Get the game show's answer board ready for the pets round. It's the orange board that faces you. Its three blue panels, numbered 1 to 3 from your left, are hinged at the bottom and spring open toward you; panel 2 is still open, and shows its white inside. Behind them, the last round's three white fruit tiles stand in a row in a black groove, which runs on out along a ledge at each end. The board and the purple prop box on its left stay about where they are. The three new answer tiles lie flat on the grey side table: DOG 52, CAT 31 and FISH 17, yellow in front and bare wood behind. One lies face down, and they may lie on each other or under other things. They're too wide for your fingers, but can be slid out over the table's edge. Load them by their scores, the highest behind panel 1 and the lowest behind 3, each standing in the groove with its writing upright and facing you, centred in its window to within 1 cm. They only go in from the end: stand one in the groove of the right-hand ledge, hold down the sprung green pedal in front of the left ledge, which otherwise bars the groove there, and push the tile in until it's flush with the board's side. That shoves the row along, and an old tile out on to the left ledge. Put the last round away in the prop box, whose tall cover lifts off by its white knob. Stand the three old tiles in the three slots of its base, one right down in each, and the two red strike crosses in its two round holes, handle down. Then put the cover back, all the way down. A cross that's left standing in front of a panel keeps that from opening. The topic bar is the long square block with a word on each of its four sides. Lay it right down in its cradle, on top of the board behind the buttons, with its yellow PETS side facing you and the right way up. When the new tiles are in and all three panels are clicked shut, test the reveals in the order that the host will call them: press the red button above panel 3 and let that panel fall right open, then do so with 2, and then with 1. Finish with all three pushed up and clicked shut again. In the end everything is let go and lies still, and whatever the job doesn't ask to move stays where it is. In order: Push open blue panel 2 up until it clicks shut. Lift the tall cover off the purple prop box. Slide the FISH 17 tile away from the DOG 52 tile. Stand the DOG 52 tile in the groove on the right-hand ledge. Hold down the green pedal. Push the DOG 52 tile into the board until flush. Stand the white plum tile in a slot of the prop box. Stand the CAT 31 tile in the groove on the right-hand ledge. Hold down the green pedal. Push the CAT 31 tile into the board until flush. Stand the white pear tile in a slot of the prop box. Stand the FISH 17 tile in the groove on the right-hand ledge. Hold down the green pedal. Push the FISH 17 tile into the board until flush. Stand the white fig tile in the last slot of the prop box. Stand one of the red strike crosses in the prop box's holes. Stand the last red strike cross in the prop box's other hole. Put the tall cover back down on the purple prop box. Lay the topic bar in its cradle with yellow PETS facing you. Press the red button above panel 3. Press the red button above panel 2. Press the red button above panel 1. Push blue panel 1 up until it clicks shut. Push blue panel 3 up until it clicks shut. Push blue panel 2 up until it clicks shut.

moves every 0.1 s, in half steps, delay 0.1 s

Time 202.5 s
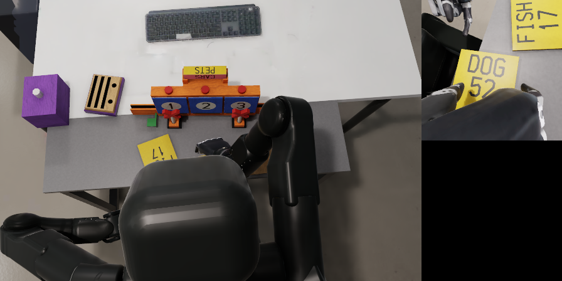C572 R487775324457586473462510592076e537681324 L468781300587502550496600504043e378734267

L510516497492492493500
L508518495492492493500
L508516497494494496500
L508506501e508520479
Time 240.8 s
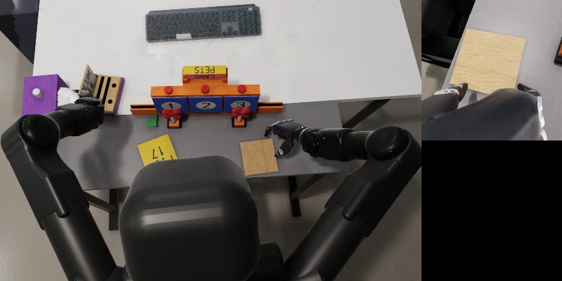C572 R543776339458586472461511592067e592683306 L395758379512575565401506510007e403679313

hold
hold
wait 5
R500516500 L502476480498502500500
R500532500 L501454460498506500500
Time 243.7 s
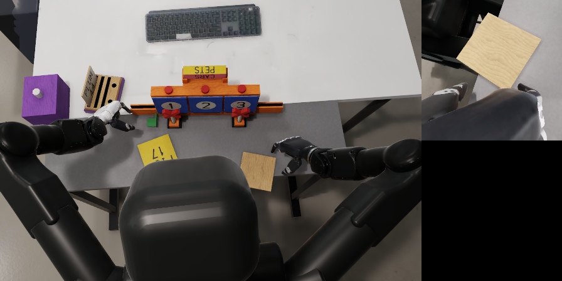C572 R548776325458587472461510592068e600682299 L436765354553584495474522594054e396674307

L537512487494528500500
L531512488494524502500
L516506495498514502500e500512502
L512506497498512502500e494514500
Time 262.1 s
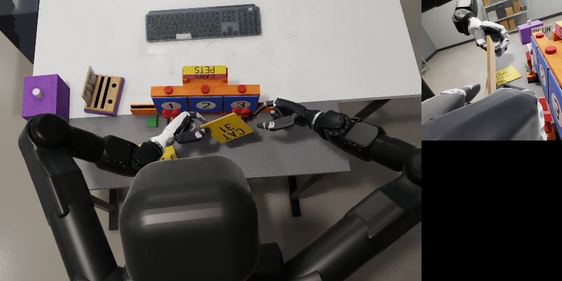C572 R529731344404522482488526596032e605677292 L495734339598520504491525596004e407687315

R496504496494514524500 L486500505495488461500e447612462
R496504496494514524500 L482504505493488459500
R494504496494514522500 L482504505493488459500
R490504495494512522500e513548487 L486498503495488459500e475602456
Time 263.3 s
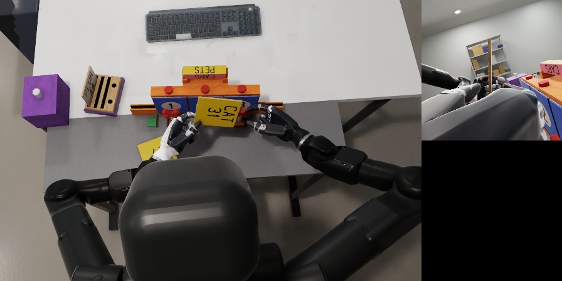C572 R522728344404475508500530595032e608700288 L488728342579444524497536593004e400742289

R483508493493508515500 L494502500496492474500e538566445
R484502497497508514500e497554484 L494498502498494476500
R484502497497506512500e498560480 L494500500498494478500
R487508493495506514500 L494498502498494478500e540544457
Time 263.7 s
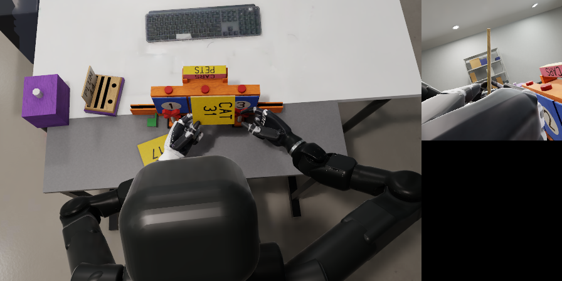C572 R519728344407465514502532595032e607708288 L487728342567432528500538592004e407753280

R487510493493506511500 L496496500498494480500
R490506495496504506500 L498502500499496488500
R496500498e499522490 Le513514485
Re501516488 L496498502e507508491
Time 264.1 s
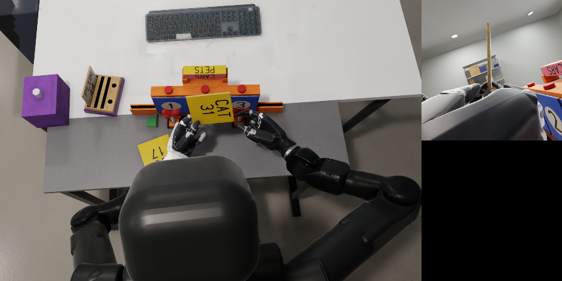C572 R517729343410461517503535594032e606714286 L486728342559425530502539592004e412759275

R502504498
R500506498
R500504498
hold
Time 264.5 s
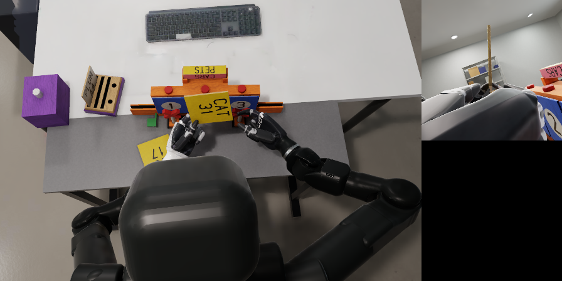C572 R517729343410461518503535594032e606715285 L486728342558425531502539592004e412759274

hold
hold
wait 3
R488494503502500500500
R476486504
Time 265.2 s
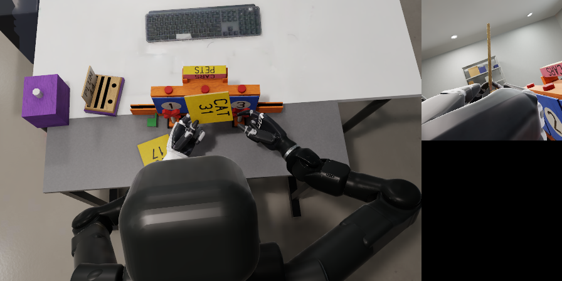C572 R517730343410461519504536593032e606717285 L486728342558425530502538592004e413760274

R478488502e488528499
R478482502506498502500e488536495
R484488505
R482494503
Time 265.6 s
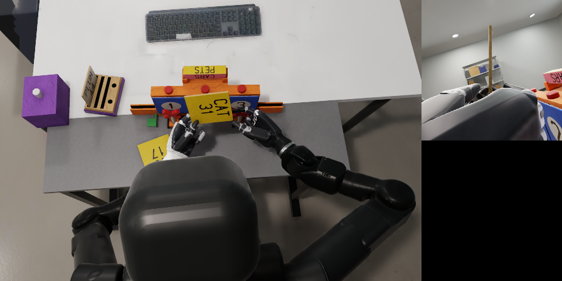C572 R513727344410460517503533594032e604720285 L486728342558425530502538592004e413760274

R488494501
R488492501502500500500e491528493
R488488503e489532491
R488490501
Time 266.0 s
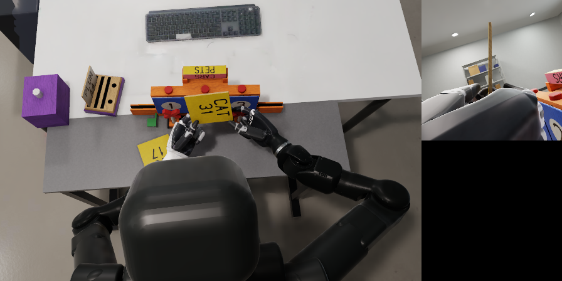C572 R510725345410461517504532595032e602723286 L486728342558425530502538592004e413760274

R486494501502500502500
R488494501
R492496501502500500464
R498496502500500500464
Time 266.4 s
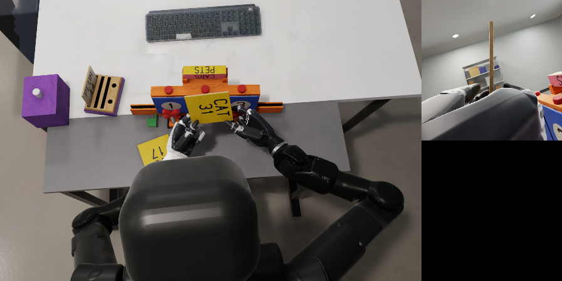C572 R508725344410460517503532595023e601726286 L486728342558425530502538592004e413760274

R498496502500500500489
R498496502e498506498
R500496502
hold
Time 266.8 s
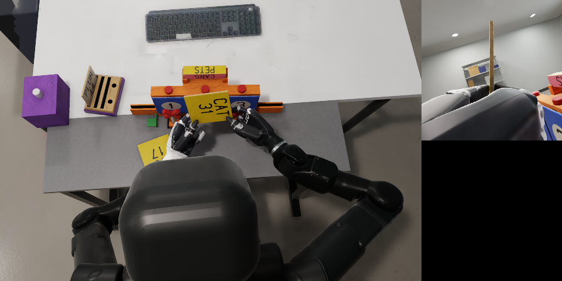C572 R508725345410461517504532595004e601726286 L486727342558425530502538592004e413760274

hold
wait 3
L500500500498500500540
L500500500498500500540
L500500500500500500524
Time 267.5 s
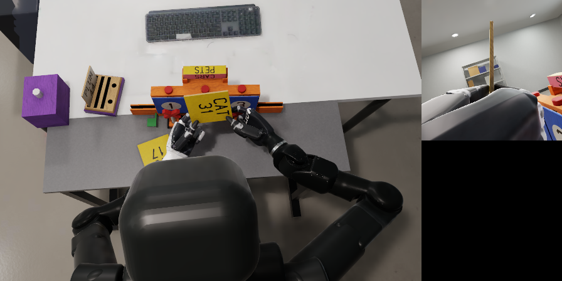C572 R508725345410460517504532595004e600727286 L486728342558425530502538592031e413760274

L500502500500500500506
hold
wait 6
R510492505 L483522493
R521482510502500496500 L463544483
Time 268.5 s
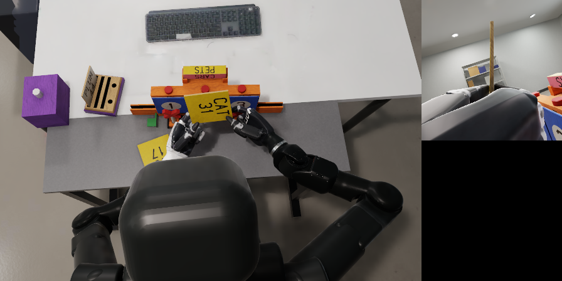C572 R508725345410460517503532595004e601726285 L486728342558424530502538593034e412760273

R519482508 L465546487e491520441
R537494511505498482500 L464546495497502518505e474506452
R553508514507494468500 L462540499500508530505
R566514523509494459500 L458534503503510538506
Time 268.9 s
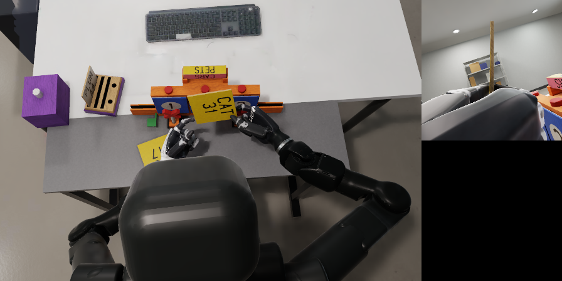C572 R514724345406469513503530595004e605720284 L481737339566430527503539592036e407760266

R566512527511496457500 L459528507503510542505e438466495
R562510529511494457500 L465520505505514543506e446466498
R560510529511494459500 L463518505505512539505
R562508529511496459500 L463520505505512541506
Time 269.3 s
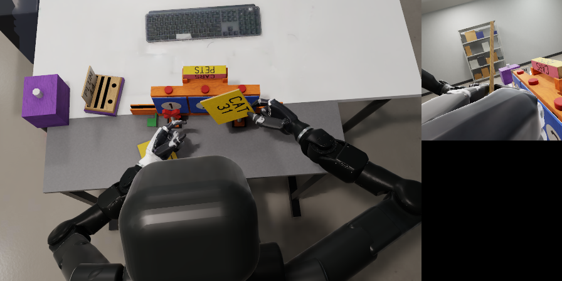C572 R523727349401493508506524597004e610709283 L475742339582448522501539592039e398755265

R562510527511494461500 L465518505505514541505
R562510525511494461500 L467518505507514543506
R564510525509496459500 L467520505505514543505
R567508521509494459500e506440502 L467518505505514543506
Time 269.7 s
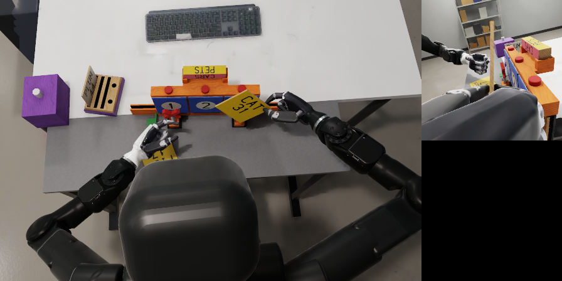C572 R536732353403524503506515599004e612698283 L469747340596474511499536593042e387744268

R567506521511494461500e504440502 L467518507505516543505
R568504523511494461500 L467518509505516541506
R566502525511494461500 L467518511505514541506
R564506527511494461500 L467518511505514543507
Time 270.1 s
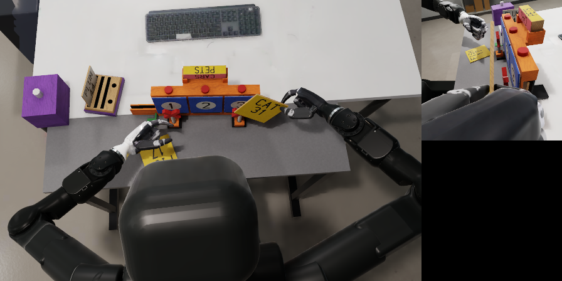C572 R548735356413549500504507600004e612690283 L465752340600500500500534594046e381734273

R560508527511494461500 L469518512505514543505
R552510532509494461500e488466519 L469518516507514541506e481424543
R547510538509494463500e482466527 L469518516505514541505e486422545
R532506553511494461500 L466514519507514543506
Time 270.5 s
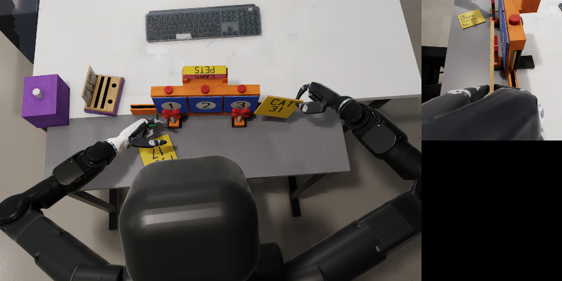C572 R560741361431572500502502600004e610686286 L460758341596527490500533594050e378724279

R517506562511492463500 L468512522507514541505
R490518547506494478500 L470514522505514539506
R478530530503498492500 L470518522505514541505e508432547
R483524513 L472516522505514541500e512426551
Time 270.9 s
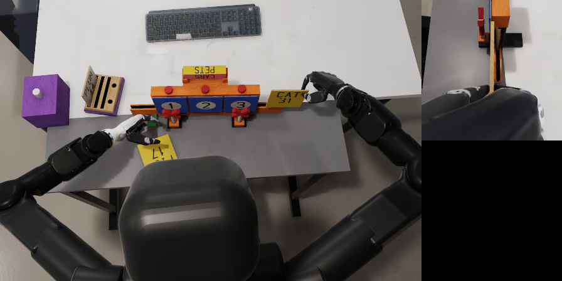C572 R561743369443582502498497600004e607684292 L456762343586549483501531595053e378715286

R494512504e489486513 L470512526507514543500
R502504500e491478507 L474508530507512539500
R502494504 L482510523504512530500
R499486510 L489508517502510524500e523454536
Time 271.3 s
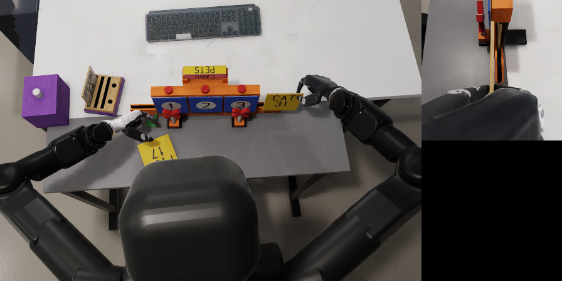C572 R560747369444583500498499600004e604684295 L450766347568570478501529596054e381705293

R500490506 L493502511503506514500e518458527
R500496502 L495498514503506512500
R500500500e491478507 L493500513503506514500
Re491476507 L491504511503506516500
